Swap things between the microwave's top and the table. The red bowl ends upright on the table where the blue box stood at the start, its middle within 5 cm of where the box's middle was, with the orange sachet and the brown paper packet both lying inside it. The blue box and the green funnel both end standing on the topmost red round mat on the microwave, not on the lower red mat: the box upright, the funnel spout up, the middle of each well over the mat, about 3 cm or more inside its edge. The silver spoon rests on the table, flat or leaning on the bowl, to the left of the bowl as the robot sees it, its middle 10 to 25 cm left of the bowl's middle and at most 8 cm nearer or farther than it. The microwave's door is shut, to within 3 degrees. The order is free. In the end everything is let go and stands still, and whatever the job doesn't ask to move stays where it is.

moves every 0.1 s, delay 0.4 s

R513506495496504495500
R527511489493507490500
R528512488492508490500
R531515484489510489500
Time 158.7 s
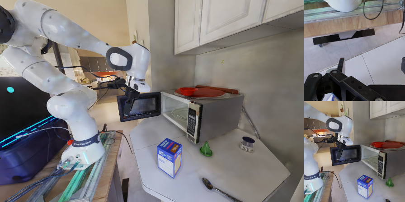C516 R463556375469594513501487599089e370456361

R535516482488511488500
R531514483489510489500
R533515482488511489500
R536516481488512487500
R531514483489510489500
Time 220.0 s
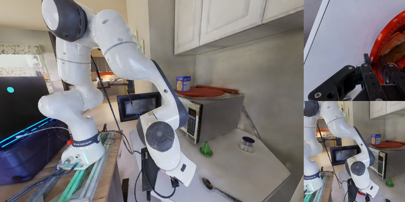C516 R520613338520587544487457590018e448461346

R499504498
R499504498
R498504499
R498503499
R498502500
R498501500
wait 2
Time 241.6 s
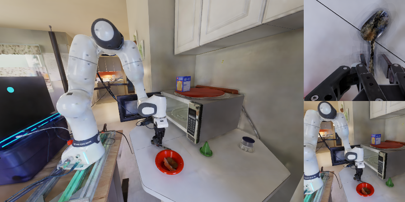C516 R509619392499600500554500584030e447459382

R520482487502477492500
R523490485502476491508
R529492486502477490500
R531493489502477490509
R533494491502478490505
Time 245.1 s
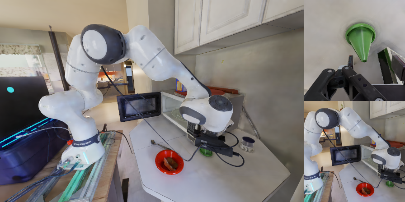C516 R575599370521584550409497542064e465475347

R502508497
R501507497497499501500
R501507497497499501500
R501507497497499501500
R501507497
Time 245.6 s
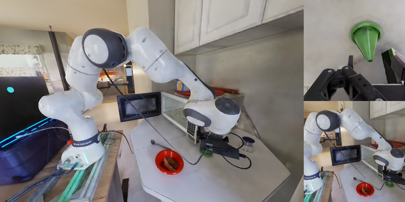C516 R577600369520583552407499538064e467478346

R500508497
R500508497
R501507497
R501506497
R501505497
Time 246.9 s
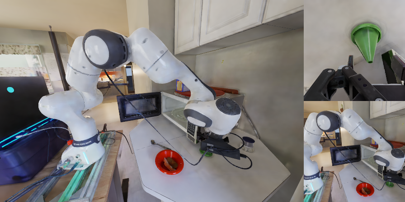C516 R578600369519584551407499536064e467479345

R501501499
hold
hold
hold
R504514505
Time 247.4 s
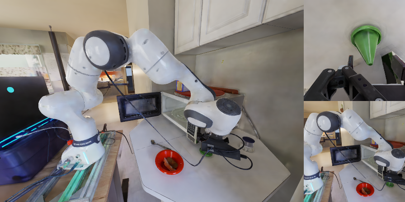C516 R577601369518584551407499536064e468479345

R506527512
R505526512
R507530515
R508529514
R509524512
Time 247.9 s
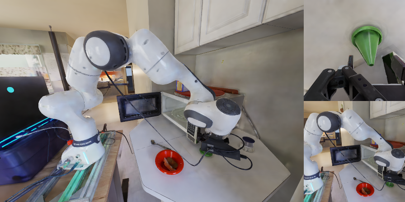C516 R578602369519585550407499537064e468480345

R508520510
R507514507
R506509504
R505504502500500499460
R503501501500500499460
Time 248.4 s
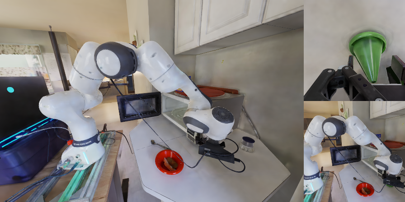C516 R579613374518585550407499537064e473486346

R502500500500500499460
R502500501500500499460
R501500501500500500460
R501500501500500500460
R501500501500500500460
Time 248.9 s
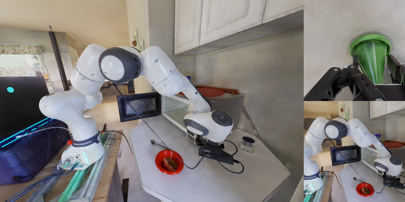C516 R580616376519585550407499537048e475489347

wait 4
R501478493
R501455485
R499434479
R495419475
R491436481
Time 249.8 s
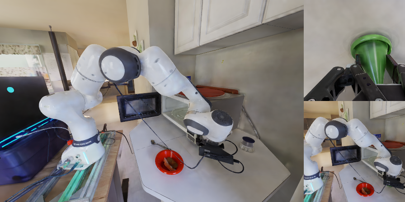C516 R581616376519585549407499537044e474488347

R487460488
R485484496
R484499501
R484503501501498502490
R486501501
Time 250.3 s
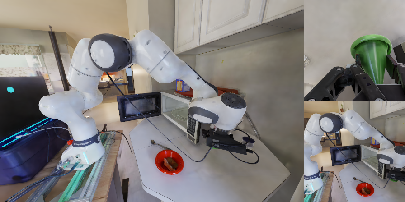C516 R585596369521585549408501538044e469481347

R489498500
R491496499
R492495499
R492495499
R494495500
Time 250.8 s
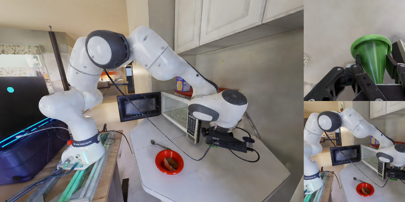C516 R583594369520585549407500538044e468479347

R496496501
R498497502
R498498503
R499498503
R499498502
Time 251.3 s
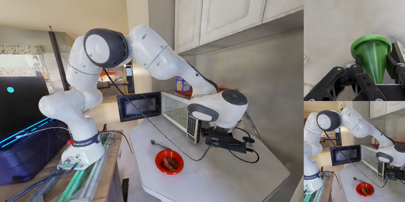C516 R582594368519585549407499538044e467478347

R499498502
R499498502
R499498502
R499498502
R499498502
R500498502
R500499502
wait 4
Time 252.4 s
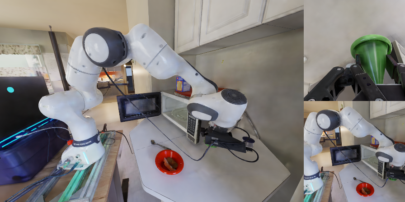C516 R581594369519585550407499536044e466477347

R501476500500503500490
R501453500500506500490
R500432500500508501490
R498420501501510501490
R496418501500511501490
R495421500500511502490
R494425499500511502490
R495427498500511503490
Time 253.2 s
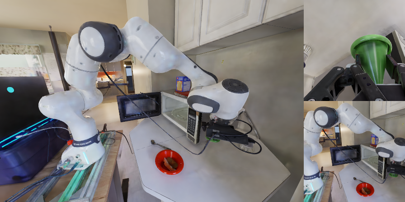C516 R582582369521584549408501539044e463472348

R497429501500512503490
R499429506500512502490
R503436521499515502490
R507442535499517502490
R508461545499517502490
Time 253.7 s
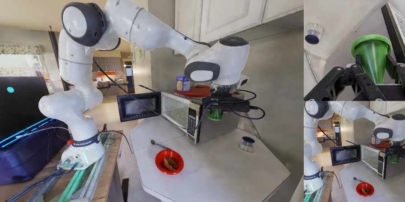C516 R582551369527584547412501548044e450461354

R510477547499517502490
R512489545499517501490
R511499528499514501490
R511502527499513500490
R511503529499513500490
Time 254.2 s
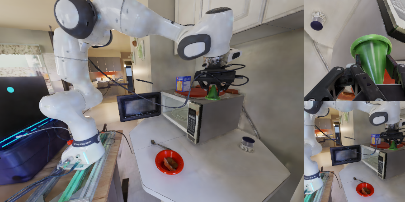C516 R581528381533584543421499561044e441455360

R511502537499514500490
R511501545499515499490
R512501548499515499490
R512501544499514499490
R513501543500514499490
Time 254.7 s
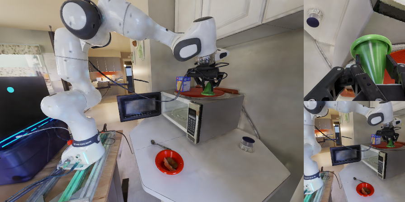C516 R583526395537585538430498572044e440454365

R516502543500514499490
R516503535501512498490
R518503538501512498490
R520502540501513498490
R520501532501510499490
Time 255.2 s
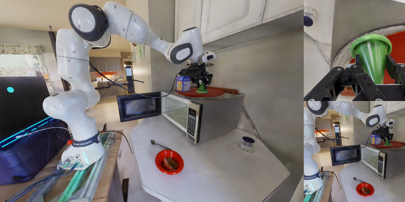C516 R583526413542585531441499581044e440454370

R521500536501510498490
R522499537501511498490
R523501539501512498490
R522502541501511498490
R521503531501509498490
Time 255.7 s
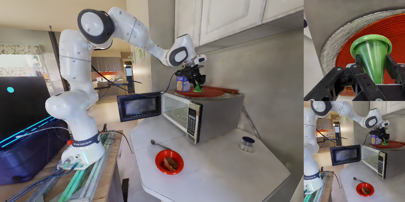C516 R583527426545586526451499587044e442456373

R520508524501507499490
R519512518501506499490
R518512514501505499490
R517513512500504498490
R516511511500503498490
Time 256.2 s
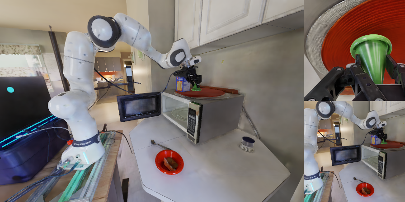C516 R585528438548585521460499592044e446458378

R516511510501503498490
R515509510501503498490
R515509509501502497490
R515509508501502497490
R514509508501502497490
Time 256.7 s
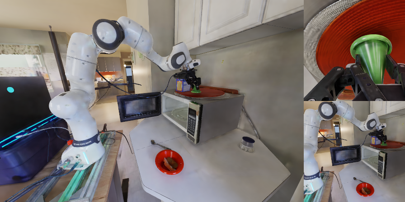C516 R586532440547586520463499593044e448460379

R513508507500502498490
R511505507500502498490
R511503508500502498490
R511503508501502498490
R511503507501502498490
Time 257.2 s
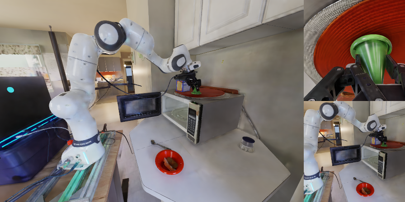C516 R587535441547586520463499593044e450461379

R511503507501502498490
R511503507501502498490
R511503507501502498490
R511503507501502498490
R510503507
R508503506
R506503504
R504503502
R503503501
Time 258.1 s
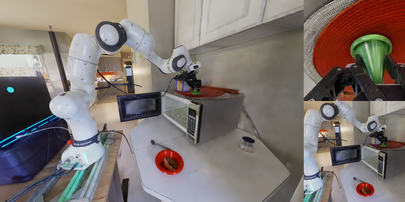C516 R588535441549585520464499593044e450461380

R502503501
R502502501
R502502501
R502502500
R501502500
R501502500
R501502500
R501502500
R501502500
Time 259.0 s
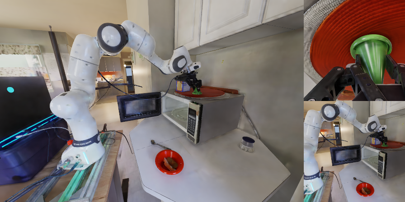C516 R590535442550585520464499593044e451462381

R501502500
R501502500499500500521
R501502500499500500521
R500502500500501500521
R500501500500501500514
R500497500500500500505
R500495500
R500494500
R500494500
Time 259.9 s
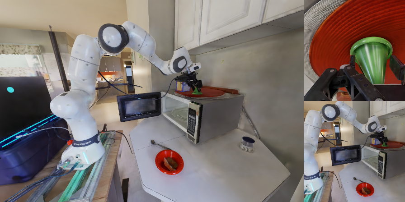C516 R590537442549585519465499594062e452462381

R500494500
R500494500
R500495500
R499496500
R492487497
R485478495
R470462489
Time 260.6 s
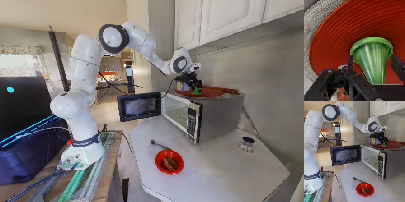C516 R590537442549585519465499594064e452463381

R455450484
R442459481499499504500
R433474479498498506500
R430490479498498507500
R443501483498497506500
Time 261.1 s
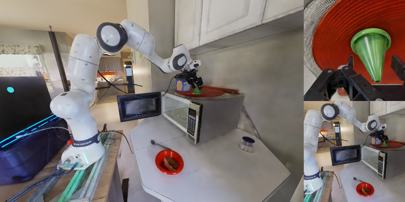C516 R589530442551584519465500594064e449461380

R444506483498497506500
R443507482498497506500
R438507481498497507500
R447505483498497506500
R444503484498497505500
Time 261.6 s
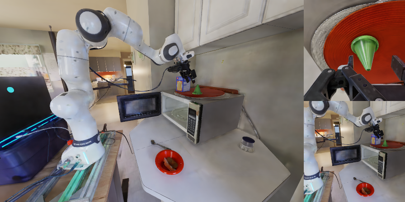C516 R574519438548586518466500594064e434453377

R442504485498497505500
R437505485498497506500
R446505488498497505500
R444505492498497505500
R442506497498497506500
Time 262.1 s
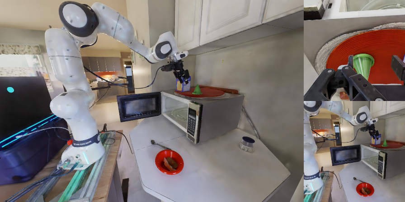C516 R560520434543589517465500594064e423449374

R437508501499497506500
R447507500499498505500
R448508505499498503492
R447509509500499503492
R444511515500500502494
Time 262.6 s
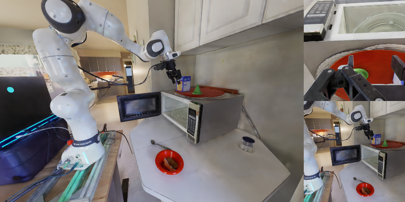C516 R544520432538591515463500593064e411447372

R452510511
R454510514500501502493
R455510517500502502493
R454511522501502502495
R461510517
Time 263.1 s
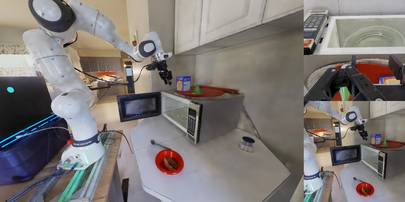C516 R530521437536592515461500592056e402447370

R461511518500501501494
R461511519500501501494
R458512524500501501493
R464511518
R464511518500502501494
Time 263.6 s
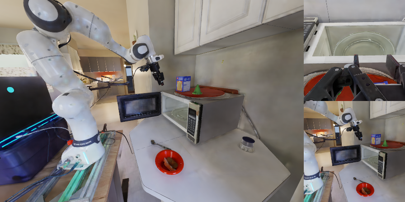C516 R518523447535592515461500592049e396448370

R464511518500502501494
R461512522499502501494
R467511515
R466511516499502501493
R466511517498502501493
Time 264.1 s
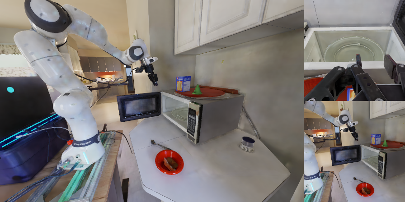C516 R507524458535592516460499592039e393448371

R463512520498502501495
R469511515
R470510516498501500494
R470510518498502500494
R468510523498502500494
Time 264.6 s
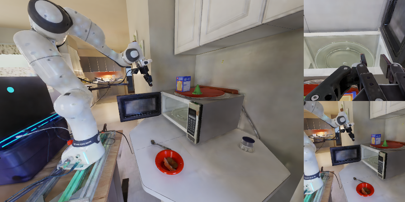C516 R496526469535592517461498592029e392448372

R474509518
R473510520497501501494
R473510522497501501493
R470511526497501501493
R475511520497501501500
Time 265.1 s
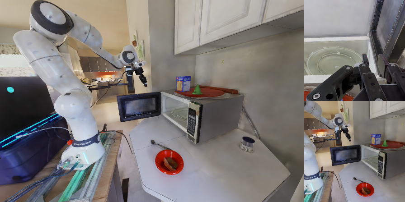C516 R484528479535592518461497592023e390449373

R475511521497501501493
R474511523497502501493
R471512527497502501495
R477511520497502501500
R477512521497501501494
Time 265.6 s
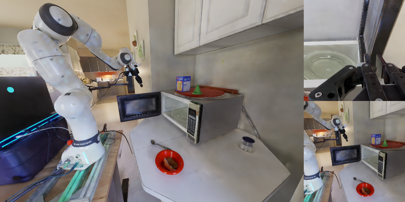C516 R474530489535592518460497592015e392449376

R477512522497502501494
R473513526497502501495
R478512520497501502500
R481523515497501502500
R486534511497501502500
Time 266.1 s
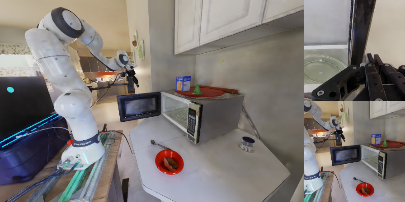C516 R464532499536592518461498592006e396449379

R486543509497501501490
R490549500
R495551492
R500553484
R500541483
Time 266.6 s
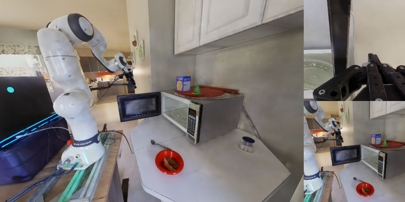C516 R456537508536592516461499592003e404449384

R502528471
R504517460
R508510449
R512505439499500497500
R515501435499500495500
